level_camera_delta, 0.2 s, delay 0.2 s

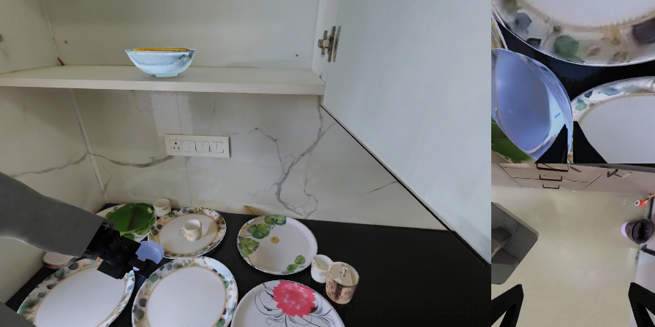R 403 227 -41, 20 96 18, 98 -18 -10, 89. L -350 621 510, -3 92 38, -35 35 -87, 4. Base. Head 45 28. Camera 715, 0 46 89, 100 0 0

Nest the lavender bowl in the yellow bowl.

R500500500500500500499 L522395490501500498496 B500500500
